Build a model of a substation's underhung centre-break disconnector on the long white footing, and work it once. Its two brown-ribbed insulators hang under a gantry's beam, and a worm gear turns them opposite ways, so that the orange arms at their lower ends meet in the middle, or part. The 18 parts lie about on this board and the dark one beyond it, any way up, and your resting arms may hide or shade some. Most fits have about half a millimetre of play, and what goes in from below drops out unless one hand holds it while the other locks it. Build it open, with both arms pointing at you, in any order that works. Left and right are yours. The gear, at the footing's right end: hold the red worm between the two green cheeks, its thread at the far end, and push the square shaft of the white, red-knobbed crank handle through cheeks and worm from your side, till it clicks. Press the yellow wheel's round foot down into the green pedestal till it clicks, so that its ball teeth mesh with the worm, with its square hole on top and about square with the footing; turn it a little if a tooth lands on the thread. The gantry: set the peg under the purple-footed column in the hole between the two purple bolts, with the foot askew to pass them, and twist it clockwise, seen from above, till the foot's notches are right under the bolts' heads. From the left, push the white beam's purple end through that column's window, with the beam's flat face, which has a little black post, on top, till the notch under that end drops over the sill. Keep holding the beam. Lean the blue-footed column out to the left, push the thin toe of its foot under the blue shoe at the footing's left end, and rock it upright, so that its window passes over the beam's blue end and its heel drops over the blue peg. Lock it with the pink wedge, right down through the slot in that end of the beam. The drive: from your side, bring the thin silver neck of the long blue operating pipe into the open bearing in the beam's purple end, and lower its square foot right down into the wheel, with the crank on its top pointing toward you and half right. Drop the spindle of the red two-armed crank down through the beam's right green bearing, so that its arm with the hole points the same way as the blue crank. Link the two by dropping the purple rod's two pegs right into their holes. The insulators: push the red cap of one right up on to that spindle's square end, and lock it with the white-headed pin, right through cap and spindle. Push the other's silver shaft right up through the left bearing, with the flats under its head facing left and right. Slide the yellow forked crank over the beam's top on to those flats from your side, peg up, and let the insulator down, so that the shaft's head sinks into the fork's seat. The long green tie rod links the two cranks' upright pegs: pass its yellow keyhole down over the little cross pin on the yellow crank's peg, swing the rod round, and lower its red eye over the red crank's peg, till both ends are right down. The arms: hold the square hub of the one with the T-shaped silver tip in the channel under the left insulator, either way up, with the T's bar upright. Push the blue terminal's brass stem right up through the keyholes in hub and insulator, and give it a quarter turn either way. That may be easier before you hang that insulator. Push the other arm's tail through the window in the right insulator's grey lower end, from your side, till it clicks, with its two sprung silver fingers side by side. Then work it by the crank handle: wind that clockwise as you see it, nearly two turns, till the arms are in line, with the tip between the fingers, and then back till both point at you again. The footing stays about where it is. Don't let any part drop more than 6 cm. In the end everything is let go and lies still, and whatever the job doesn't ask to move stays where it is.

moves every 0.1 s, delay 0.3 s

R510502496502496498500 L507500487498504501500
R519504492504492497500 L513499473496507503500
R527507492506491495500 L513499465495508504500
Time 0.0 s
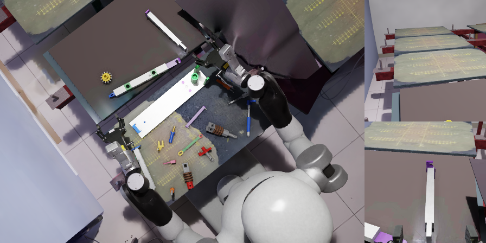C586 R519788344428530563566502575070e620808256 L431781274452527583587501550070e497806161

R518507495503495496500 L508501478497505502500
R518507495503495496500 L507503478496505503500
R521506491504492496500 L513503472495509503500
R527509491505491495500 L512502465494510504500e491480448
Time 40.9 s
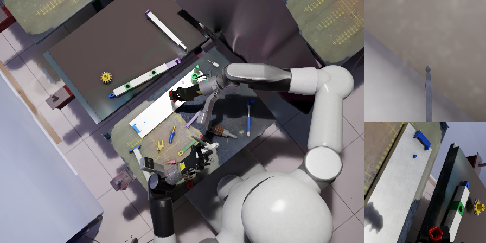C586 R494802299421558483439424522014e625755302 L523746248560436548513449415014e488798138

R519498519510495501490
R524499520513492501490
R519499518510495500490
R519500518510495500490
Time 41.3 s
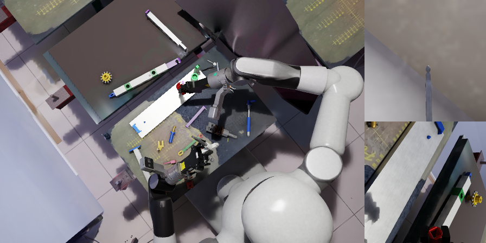C586 R502802305422561484438422503014e631752301 L523746248560436548513449415014e488798138

R523500521513492501490e515500494
R519500519509495501490e513501495
R518502516508496501490
R519503516510494501490
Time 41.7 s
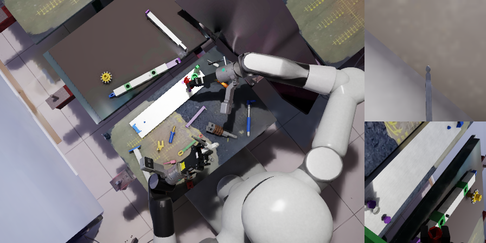C586 R511802313424563487439423482014e637751299 L523746248560436548513449415014e488798138

R520503518509495500490
R511501510505497500490
R508501507504498500490
R508502507505497501490
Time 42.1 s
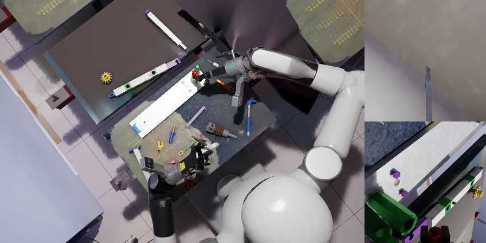C586 R519803319424564489442426467014e641750297 L523746248560436548513449415014e488798138

R509502509505497501490
R508501507504498500490
R506500506503499500490
R505500505503498501490
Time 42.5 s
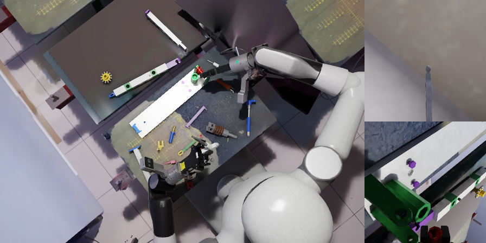C586 R523805322425565490444428460014e643750296 L523746248560436548513449415014e488798138

R505501505503498501490
R505501505502499500490
R504501504502499500490
R502499503
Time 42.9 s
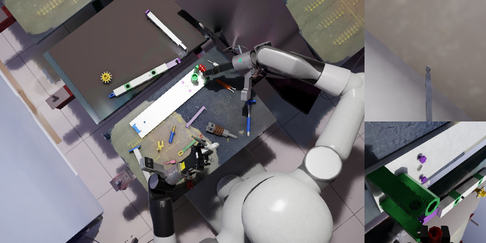C586 R525805324425565491445430455014e645749296 L523746248560436548513449415014e488798138

hold
hold
hold
hold
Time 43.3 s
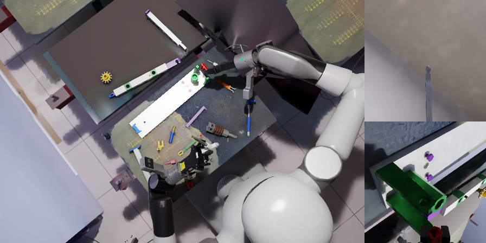C586 R527806325425566491445431453014e645749295 L523746248560436548513449415014e488798138

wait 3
L503511510493500500490
L506523520486499501490
L505517513490500500490
L505517512490500500490
L507525520485499500490
L506517513489500499490
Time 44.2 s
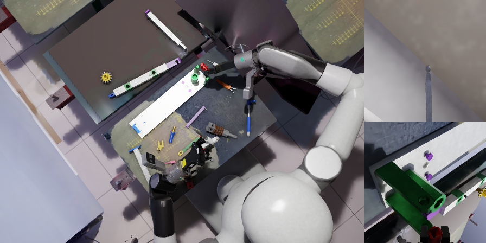C586 R526805326425565491445431453014e645749295 L525751253560443556515439422014e488798138

L506516512490500499490
L507523519486499500490
L506516513490500500490
L506515513490500500490
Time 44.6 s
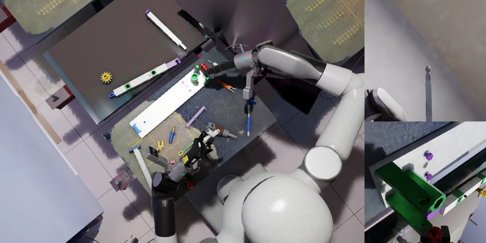C586 R526805326425565491445431453014e645749295 L526760260560454566516426435014e488798138

L507523519485499500490
L506515512490500499490
L507514513491500499490e507506508
L507523520486499500490e508508512
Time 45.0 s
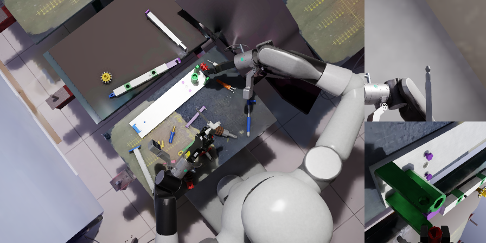C586 R526805326425565491445431453014e645749295 L529769267559469575517415451014e489799140

L506514513491500500490
L506514513491500500490
L507523519485499500490
L506515514490500500490
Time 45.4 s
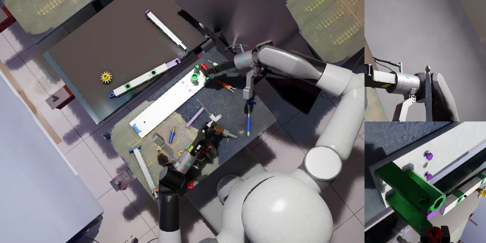C586 R526805326425565491445431453014e645749295 L531776273558480579517408464014e490801143

L506514514491500500490
L507523519486499500490
L507514513490500499490
L506511513492500499490
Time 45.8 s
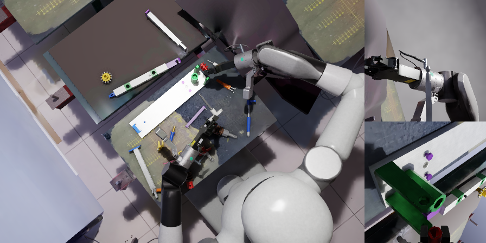C586 R526805326425565491445431453014e645749295 L532785279557495582518404481014e491803148

L506517515489499500490
L507516515490499500490
L504507508495500500490
L503506507496500500490
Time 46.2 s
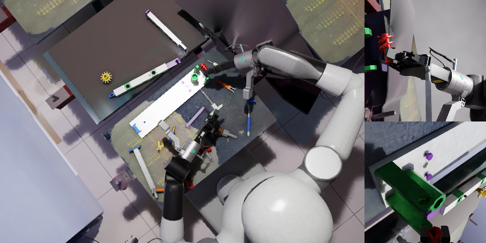C586 R526805326425565491445431453014e645749295 L535793285556509582518402498014e492804154

L503508508495500500490
L504507508495500499490
L504505506496500500490
L504505505496500500490
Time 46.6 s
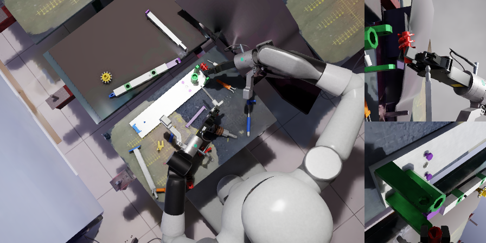C586 R526805326425565491445431453014e645749295 L536797289556516582519402506014e492805159

L503504505496500499490
L503504505497500500490
L503504505497500500490
L502503503
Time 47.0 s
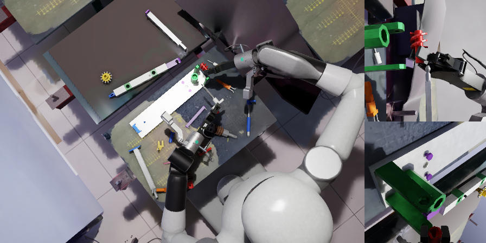C586 R526805326425565491445431453014e645749295 L537799291555521581518403513014e493805162

L502501502
hold
hold
hold
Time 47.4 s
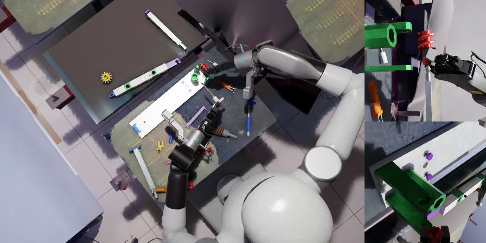C586 R526805326425565491445431453014e645749295 L537801292555523580519403516014e493805164

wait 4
R499503499
R498505498
R498507497
R498509496
R498508496
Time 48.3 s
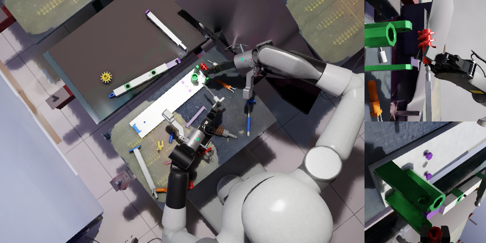C586 R526805326424565492445431453014e645749295 L537801292555523580518403515014e493805164

R498507497
R499505497
R501505496
R500506496
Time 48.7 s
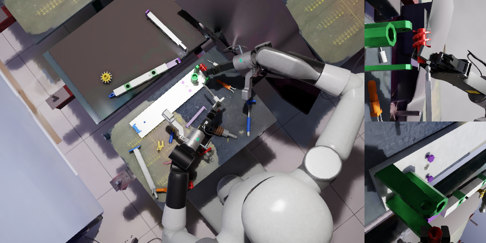C586 R525807325424565492445431453014e645750295 L537801292555523580518403515014e493805164

R499507497
R498507497
R498507497
R499506498
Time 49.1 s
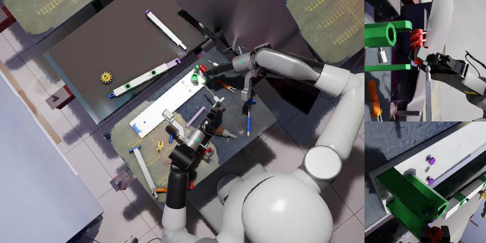C586 R525809324424565492445431453014e645750296 L537801292555523580518403515014e493805164

R499505498
R499505499
R500505499
R500504499
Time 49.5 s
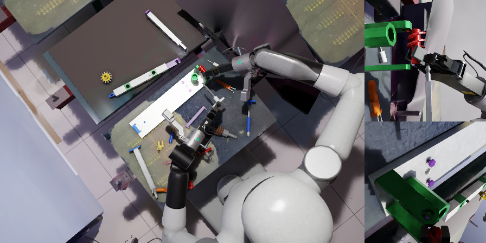C586 R524810324424565491446430453014e644750296 L537801292555523580518403515014e493805164

R500504499
R500504499
R500504499
R500504499
R500504499
R500504499
R500504499
R500504499
R500503499
R500503499
R501500500
R502496501
R503493502
R502490503
R501493502
R500497501
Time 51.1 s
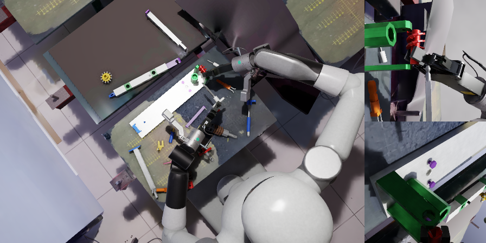C586 R525809324425565491445431454014e644750296 L537801292555523580518403515014e493805164

hold
hold
R501500499498498498490
R501502499496495496490
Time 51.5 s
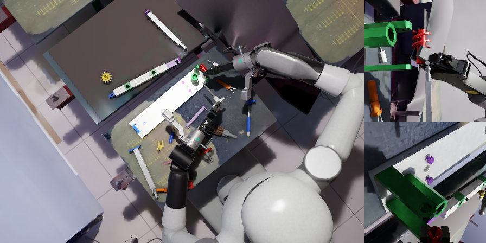C586 R525807325425565492445431453014e644750296 L537801292555523580518403515014e493805164

R498502501498497497490
R496502501
R498502498
R500501497
R500503497
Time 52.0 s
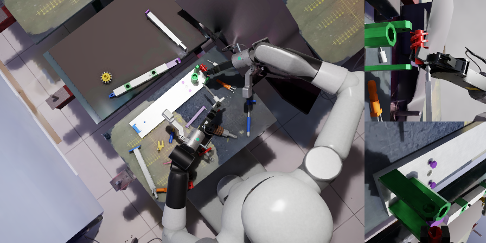C586 R526808325428568487444432453014e642750297 L537801292555523580518403515014e493805164

R500505498
R499507498
R498506497
R498505498
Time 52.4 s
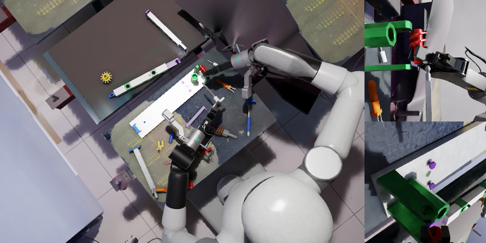C586 R525809324428568487444431453014e642750297 L537801292555523580518403515014e493805164

R499504498
R499503498
R499503499
R499503499
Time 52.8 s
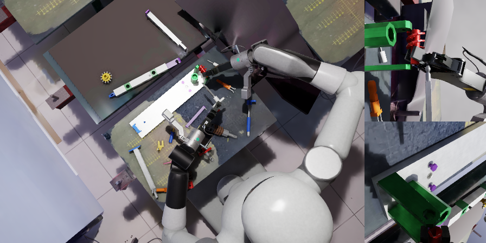C586 R525810324428568487444431453014e641751297 L537801292555523580518403515014e493805164

R499503499
R500503499
R500503499
R500503499
R500503499
R500503499
R500503499
R500503499
R499505498499498499490
R498508497498497498490
R498507498
R498505498499498499490
R498506497498498498490
R498505497
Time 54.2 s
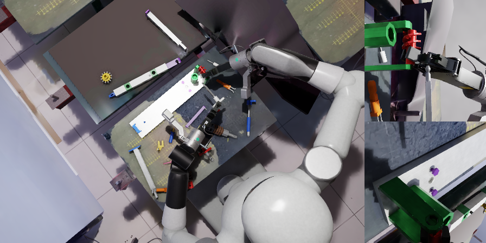C586 R524812323429569484444431453014e639752298 L537801292555523580518403515014e493805164

R498502498
hold
hold
hold
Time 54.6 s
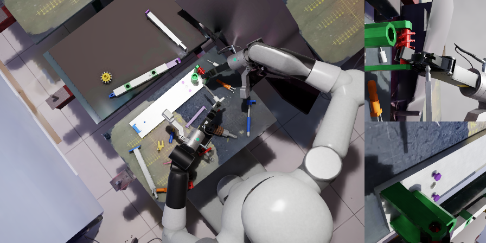C586 R524813323431570482444432453014e638752298 L537801292555523580518403515014e494805163

hold
L511498490
L523496481
L528498477
L523512492
L518522504
L513520506
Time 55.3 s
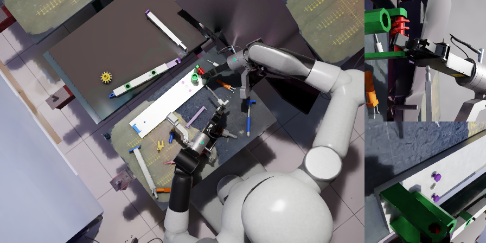C586 R524814323431570481444432453014e638752299 L544799287555523580518403515014e496806161

L504514508
L497511511
L494509512
L495507510
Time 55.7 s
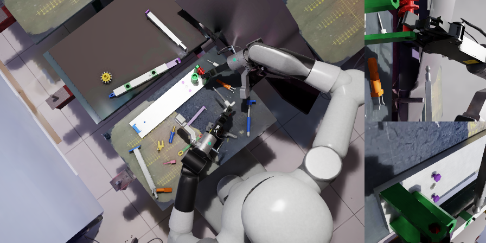C586 R524814323431570481444432453014e638752299 L549806289555523580518403515014e499807161

L496506508
L497505506
L497504505
L497504505
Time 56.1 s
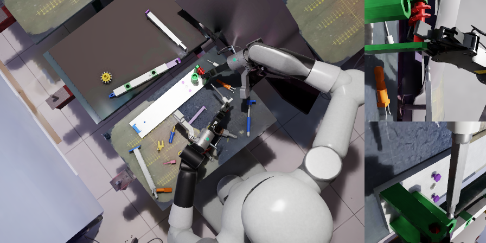C586 R524814323431570481444432453014e638752299 L547810294555523580518403516014e498807164

L497504506
L498503505
L499501502
hold
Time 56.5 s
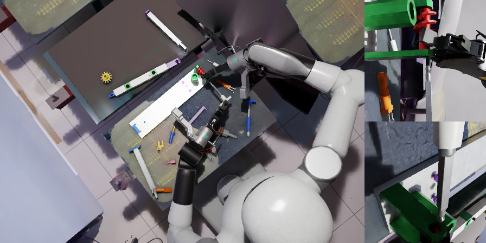C586 R524814323431570481444432453014e638752299 L546811296555523580518403516014e498807166

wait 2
L499500502
L498501505
L497500505
L497499504
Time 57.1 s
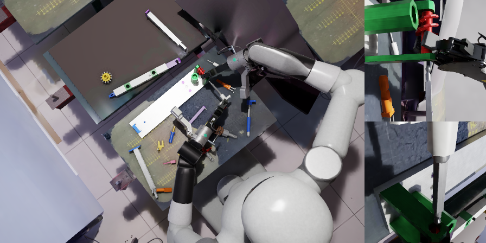C586 R524814323431570481444432453014e638752299 L545812297555523580518403516014e498807167

L496499504
L496499505
L496499505
L496499504
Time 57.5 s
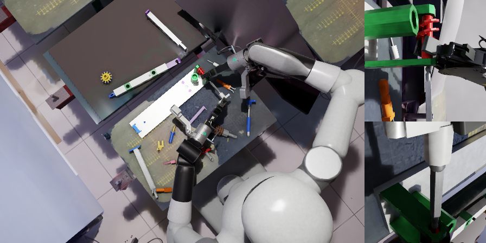C586 R524814323431570481444432453014e638752299 L544812298555523580519403515014e498806168

L496499504
L496499504
L496499505
L496499505
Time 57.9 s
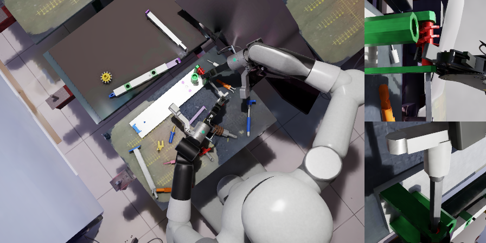C586 R524814323431570481444432453014e638752299 L543812300555524580519403516014e497806170

L498499503
hold
hold
hold
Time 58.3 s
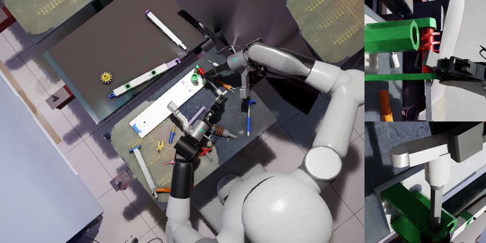C586 R524814323431570482444432453014e638752299 L542812301555523580519403516014e497806171

L499499501
hold
L498499502
L497499503
L496499504
L495499505
L494499506
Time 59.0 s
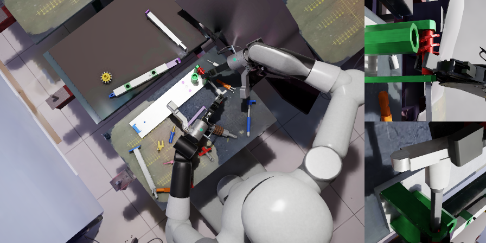C586 R524814323431570482444432453014e638752299 L541812302556523579518403515014e497805172

L496499505
L496499504
L496499504
L497499503
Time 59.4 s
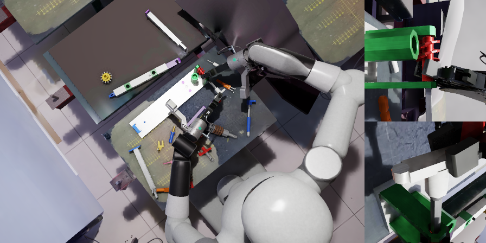C586 R524813323431570481444432453014e638752299 L540812304556523580518403516014e496805173

L497499502
L498499502
L498499502
L498499501
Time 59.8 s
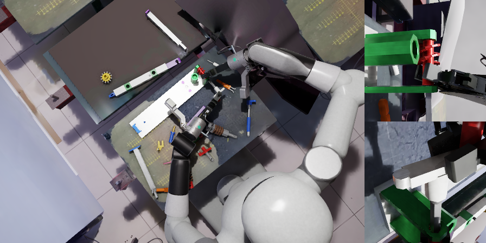C586 R524814323431570482444432453014e638752299 L539812304556523580518403516014e496805174

L498499501
L498499501
L498499501
L498499501
L498499501
L498499501
L498499501
L498499501
L495499505
L491499510499500501490
L492499508
L493499507
L495500506
L495500506
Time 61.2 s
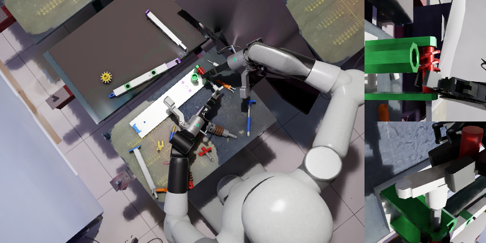C586 R524813323431569481444431453014e638752299 L537812307555525580519403516014e495804176

L497500504
L497500504
L496500505
L497500504e493495505
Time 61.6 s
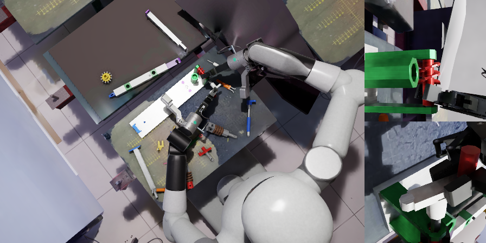C586 R524813323430569482444432453014e638752299 L535812309556525579519403516014e494803178

L497500504e492495505
L496500504
L497500503
L499500502
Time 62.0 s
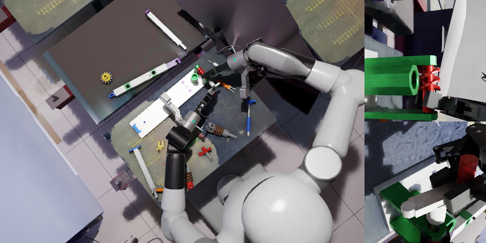C586 R524813323431570482444432453014e638752299 L534812310556524579519403516014e493802180

hold
hold
hold
hold
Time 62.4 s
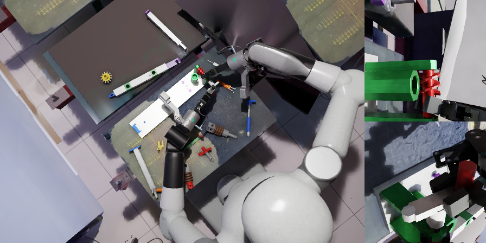C586 R524813323431570482444432453014e638752299 L533812311556525579519403517014e492801180

L500499500501500499490
L501500500
L499500502
L497500503
R501500500 L497500504
R501500499 L496500505
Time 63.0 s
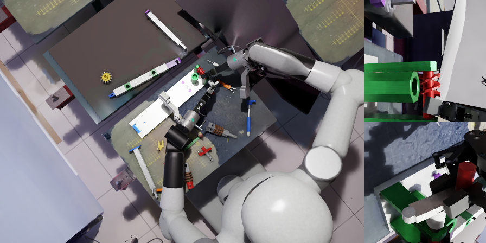C586 R524813323431570482444432453014e638752299 L533812311556523580518403516014e492801181

R501499498 L496499505
R501499498 L496499505
R501500498 L498499503
R501500498 L498499503
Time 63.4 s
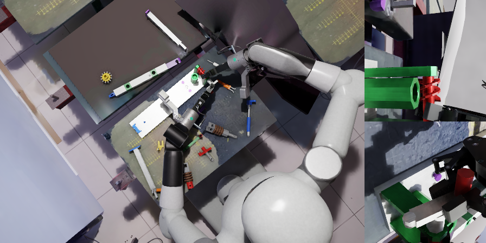C586 R524813323431570482444432453014e638752299 L532812313556524579519403516014e492801182

R501500498 L497499502
R501500498 L497499502
R501500498 L497499502
R501500498 L498499502
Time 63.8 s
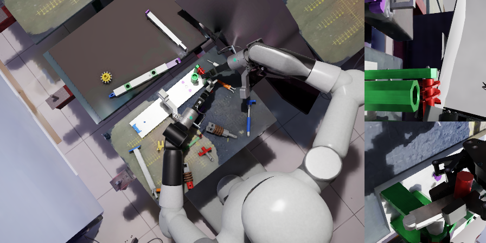C586 R524813323430570482444432453014e638752298 L532812313557524579519403516014e492801183

R501500498 L498499502
R501500498 L497499502
R501500498 L497499502
R501500498 L497499502
R501500498 L497499502
R501500498 L498499502
R501500498 L498499502
R501500499 L499500501
R500500499 L500500500
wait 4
R500500500500500500514 L500500500500500500514
R500500500500500500508 L500500500500500500508
R500500500500500500505 L500500500500501500506
L503503498
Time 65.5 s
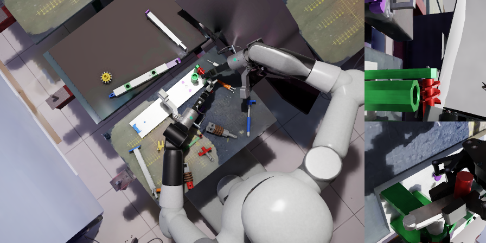C586 R524814323431570482444432453015e638752298 L532812313556523580518403516015e492801183

L503504497
L504504497
R505495503 L498501488
R510490504 L492499480
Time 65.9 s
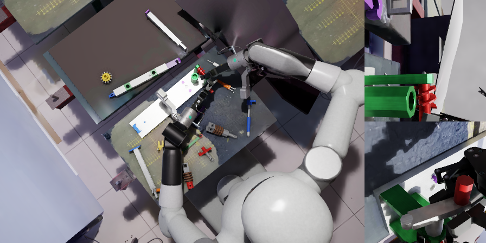C586 R524813322431570481444432453021e638752298 L531811314556523580518403515022e491800182

R513486505 L480496480498500505513
R512486505 L473495483497499509512
R509490503 L479494489499500507508
R504494503 L478496492499500509500
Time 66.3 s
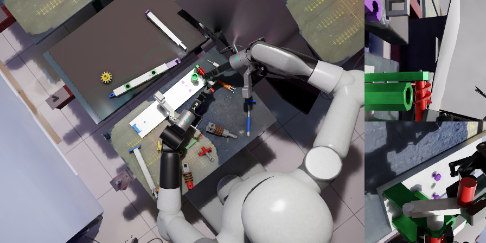C586 R527811323431570481444432454021e640751298 L526809309555525580520403516026e488800179

R501497502 L472497492497499512500
R500497502 L471495493498499512500
R500498502 L471497493498499512500
R500498501 L468500493497499514500
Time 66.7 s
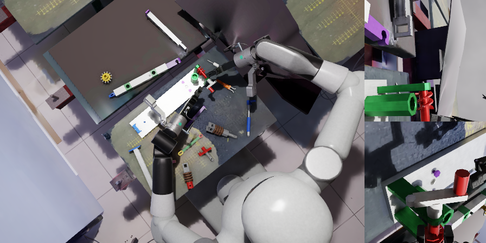C586 R529809323431570481444432454021e642750297 L515805306549533581533407518033e483797176

R500498501 L470500494498499512500
R500498502 L470501494498499512500e492494497
R500498502 L467503492497498514500e492494497
R500498502 L471501494497498512500
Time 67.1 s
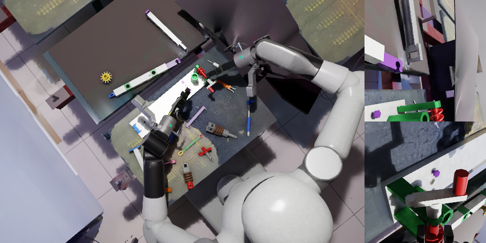C586 R529809323431570481444432453021e642750297 L502803305540542581547414521033e477793175

R500498502 L471504493497499512500
R500498502 L468506493497499513500
R500498502 L470507493497499512500
R500499502 L470507493497499512500
